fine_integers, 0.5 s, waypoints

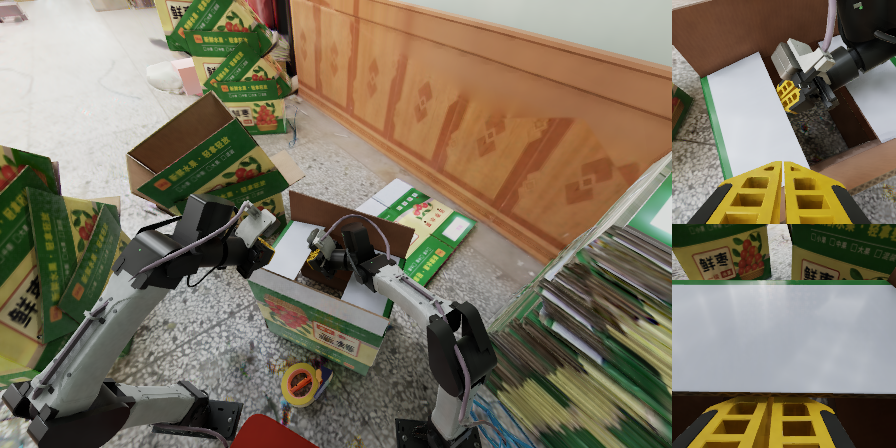R 386 60 389, 27 85 -45, 96 -29 1, 0. L 290 133 549, 55 -47 -69, -65 -76 1, 0. Camera -60 -41 1053, 66 4 -75, 8 -100 2
38583,5962,38880,-18044,-13438,-11282,0,28992,13331,54950,24933,-9112,10733,0

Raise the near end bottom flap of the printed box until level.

38246,5247,37174,-18394,-13339,-10849,0,28998,13329,54954,24932,-9110,10737,0
